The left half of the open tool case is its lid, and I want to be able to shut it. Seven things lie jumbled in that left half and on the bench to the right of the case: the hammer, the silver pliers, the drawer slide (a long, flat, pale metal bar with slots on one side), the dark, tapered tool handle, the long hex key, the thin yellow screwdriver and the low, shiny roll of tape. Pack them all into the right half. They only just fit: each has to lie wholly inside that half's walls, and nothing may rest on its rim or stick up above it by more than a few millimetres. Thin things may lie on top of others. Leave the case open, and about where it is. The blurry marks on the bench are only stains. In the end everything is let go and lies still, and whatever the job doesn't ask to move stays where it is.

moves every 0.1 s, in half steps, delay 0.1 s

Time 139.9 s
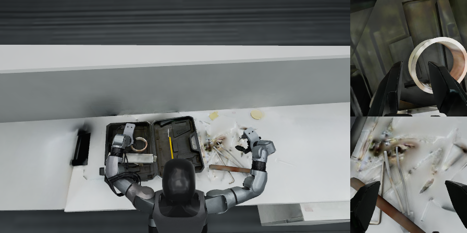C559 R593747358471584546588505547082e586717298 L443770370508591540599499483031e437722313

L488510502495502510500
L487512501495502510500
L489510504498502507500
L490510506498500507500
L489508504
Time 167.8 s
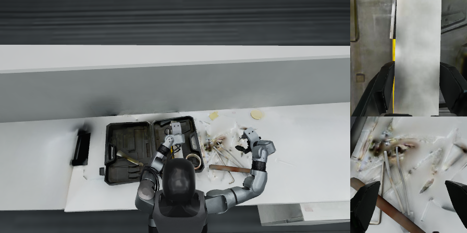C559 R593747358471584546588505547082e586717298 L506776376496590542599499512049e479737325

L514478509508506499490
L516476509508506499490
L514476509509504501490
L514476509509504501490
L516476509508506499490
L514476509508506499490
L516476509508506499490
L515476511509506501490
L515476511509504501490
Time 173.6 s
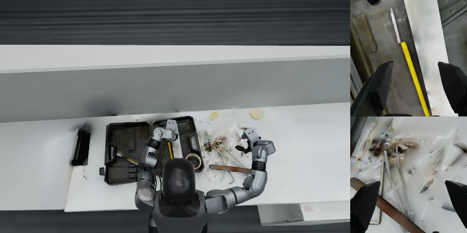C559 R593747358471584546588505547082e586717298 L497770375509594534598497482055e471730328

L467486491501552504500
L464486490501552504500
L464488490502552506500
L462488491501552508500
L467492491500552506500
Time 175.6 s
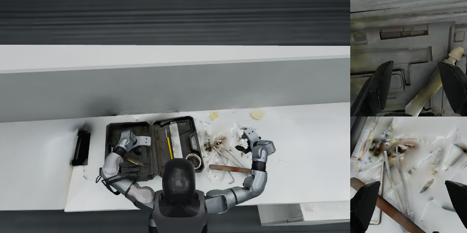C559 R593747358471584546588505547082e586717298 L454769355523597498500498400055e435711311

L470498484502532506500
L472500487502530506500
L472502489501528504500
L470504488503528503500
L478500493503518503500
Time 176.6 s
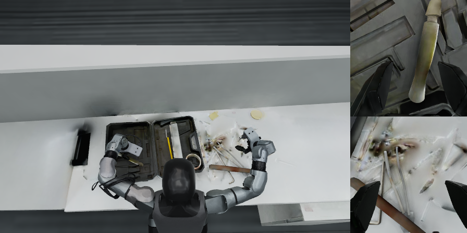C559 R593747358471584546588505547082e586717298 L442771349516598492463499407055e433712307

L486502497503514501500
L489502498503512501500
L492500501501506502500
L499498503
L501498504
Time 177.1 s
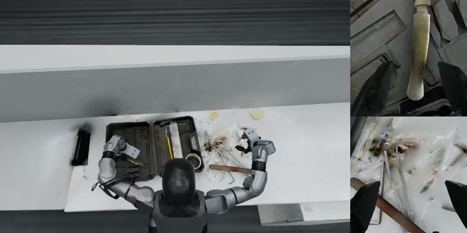C559 R593747358471584546588505547082e586717298 L439772348515599491456499410055e433713307

L501498504
L501498504
L501498504
L501498504
L501498504
L501496504
L501496504
L501496504
L501498504
L501498504
L501498504
L501496504
L501496504
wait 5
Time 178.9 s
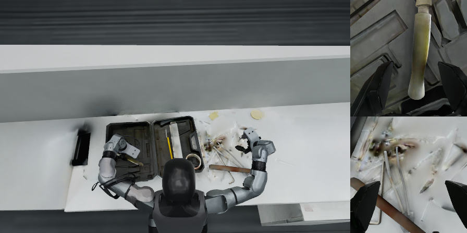C559 R593747358471584546588505547082e586717298 L440771348514599492456499410055e433713308

hold
L500506500498500494493
L499512498496500489493
L499516496494498485500
L499514498494498485500
L500508500496498489500
L500508500499498492500
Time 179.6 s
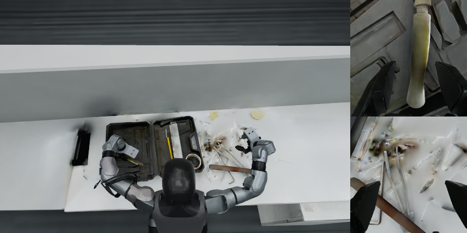C559 R593747358471584546588505547082e586717298 L439774348521597488456498410049e434716310

L499512498500498494500
L502512499
L501512502
L501512502
L500512500
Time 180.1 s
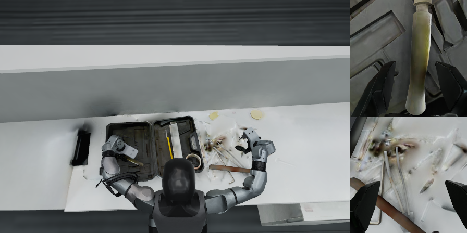C559 R593747358471584546588505547082e586717298 L439777348524596486456498410049e435718311

L500512500
L500514500
L499514498
L497514497
L497516497
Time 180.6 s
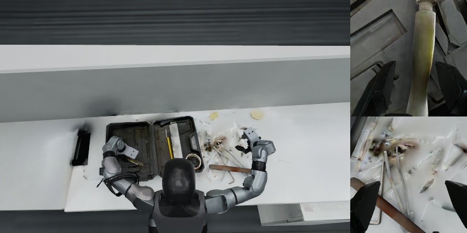C559 R593747358471584546588505547082e586717298 L440779348525596487456499410049e436720312

L497514499
L497508499
L497504497
L497504497
L499504496
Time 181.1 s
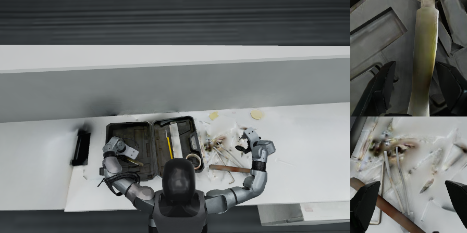C559 R593747358471584546588505547082e586717298 L440781348525596487456499410049e436721312

L497502497
L499502496
L499502496
L498502494
L496502495
L496502495
L497502497
L495502498
L494502496
L497502497
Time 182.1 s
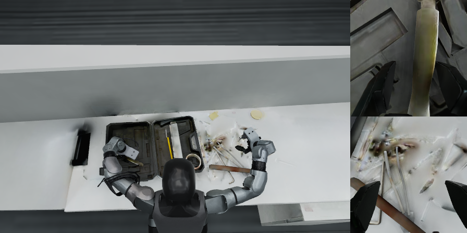C559 R593747358471584546588505547082e586717298 L440781348525596487456499410049e436721312

L499502496
L498502494
L498502494
L496502495
L495502498
L495502498
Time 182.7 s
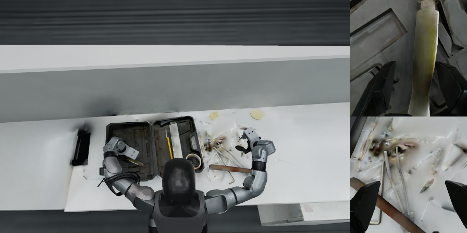C559 R593747358471584546588505547082e586717298 L440781348525596487456499410049e436721312

L497502497
L499502496
L499502496
L499502496
L499502496
L499502496497500499460
L499502496497500499460
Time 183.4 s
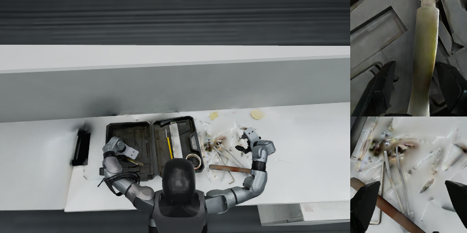C559 R593747358471584546588505547082e586717298 L440781348524596487456499410042e436721313

L499502496499498498466
L499500496499498498477
L501500497499498498477
L499500498499498498477
hold
hold
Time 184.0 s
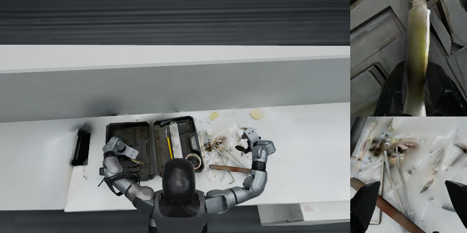C559 R593747358471584546588505547082e586717298 L439781348525596487457499410024e437721313

hold
hold
hold
hold
L501486497
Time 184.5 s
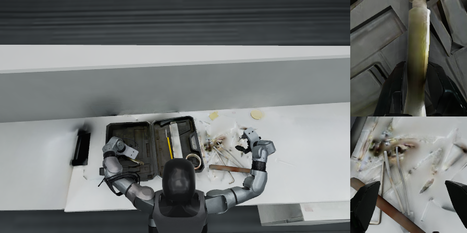C559 R593747358471584546588505547082e586717298 L439781348525596487457499410024e436721313

L499470498
L508432503499494498490
L516402509501488497490
L541424518499476496490
L564464522495466498490
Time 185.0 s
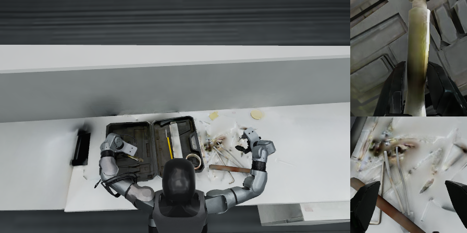C559 R593747358471584546588505547082e586717298 L440769349526596488462499407024e434715310

L573492528495458498490
L570496531497454499490
L567498530496454501490
L570498531496454501490
L568498532498454501490
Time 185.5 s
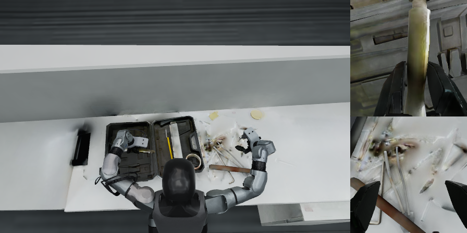C559 R593747358471584546588505547082e586717298 L455767354530595493492495400024e436711311

L566498532498454501490
L567494534500454500490
L567492534499454498490
L564490533501454497490
L564488533501454497490
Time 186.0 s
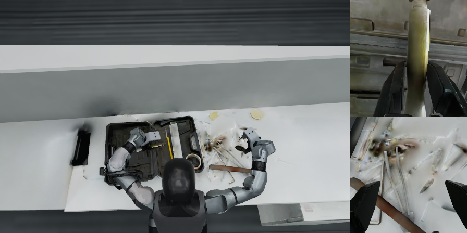C559 R593747358471584546588505547082e586717298 L471768359531595499526490404024e442712319

L558486533502452499490
L557486532503452497490
L554486529503454497490
L553486527502454495490
L552488523504454494490
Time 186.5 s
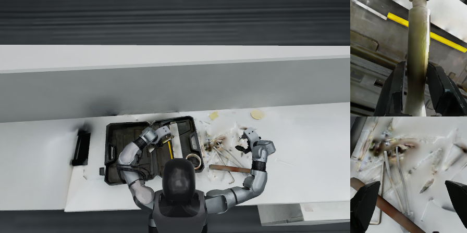C559 R593747358471584546588505547082e586717298 L485768364531595509556489418024e452715326

L551486521504454494490
L551484521504454494490
L553482520506456493490
L549482522506456493490
L551480521508456493490
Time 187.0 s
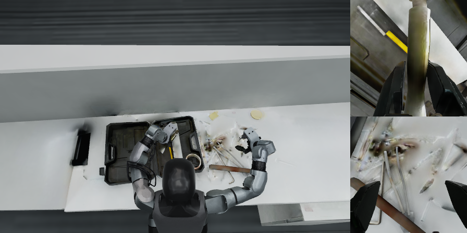C559 R593747358471584546588505547082e586717298 L497769368528594520581488442024e462723329

L552480523508456493490
L555480521508456493490e538522498
L554480522509456495490
L553482520509456495490
L548488520509458495490
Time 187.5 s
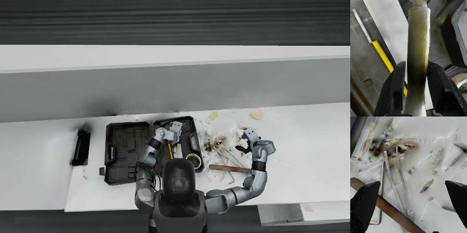C559 R593747358471584546588505547082e586717298 L509769371522592531595486472024e472729329

L544488519509464496490
L537488518510470498490e548512490
L519488516509482501490e538510492
L513490516509486501490
L509490518510488503490
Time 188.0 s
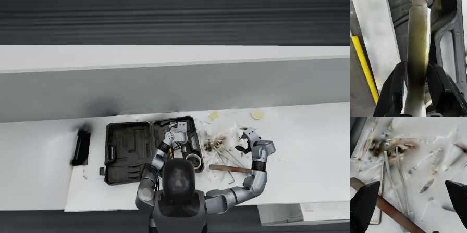C559 R593747358471584546588505547082e586717298 L517769373517591537598483495024e480733327

L516492513509486501490
L520490512509488501490
L520488512509490501490
L520490512509490501490
L518486512510492503490
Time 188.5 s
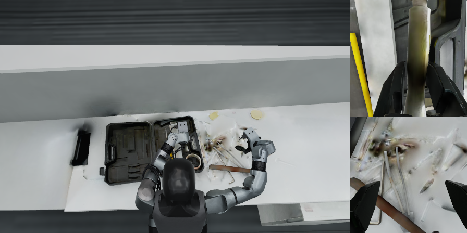C559 R593747358471584546588505547082e586717298 L519771374513591539598484506024e483733326

L513484510510496503490
L510482509510502503490
L509482507509504501490
L507482508509504501490
L509482507509504501490
L509482507509504501490
L507482508510504503490
L507482508510504503490
L507482508510504503490
L509482507509504501490
L509482507509504501490
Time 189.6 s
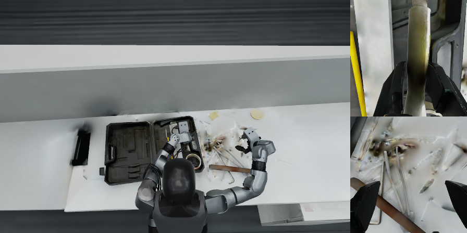C559 R593747358471584546588505547082e586717298 L520771375511591540598484510024e485733326

L508484505507504502490
L508484503507504502490
L506484504506504500490
L508486503504504500490
L506490504
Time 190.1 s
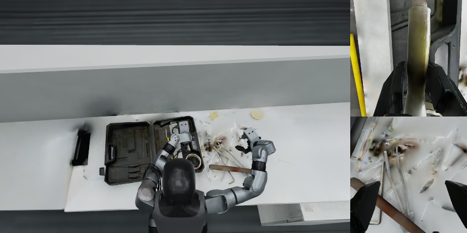C559 R593747358471584546588505547082e586717298 L521770375511590541598484509024e485733326

L503490503
L506490504
L506488504506502500490
L506488504506502500490
L506488504506502500490
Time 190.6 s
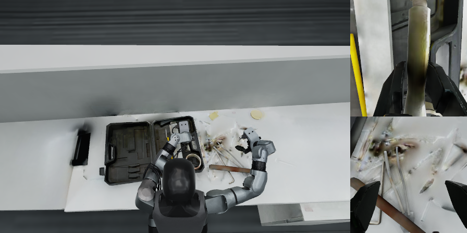C559 R593747358471584546588505547082e586717298 L520771375511591541598484509024e485733326

L505488502
L505490502
L503492503
L503494501
L503494501
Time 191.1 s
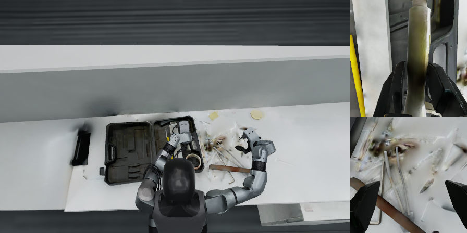C559 R593747358471584546588505547082e586717298 L521770375512590542598483508024e485733326

L501500502
L499506503
L497506503
L498506505
L498508505
L498510505
L498512505
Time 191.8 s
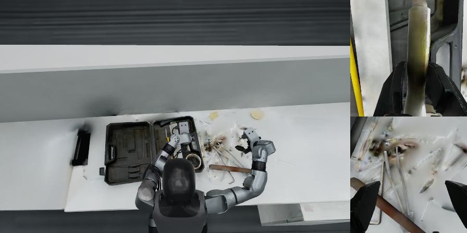C559 R593747358471584546588505547082e586717298 L521772375512590542598483508024e485734325

L498512505
L497510503
L499510503
L499512503
L499512503
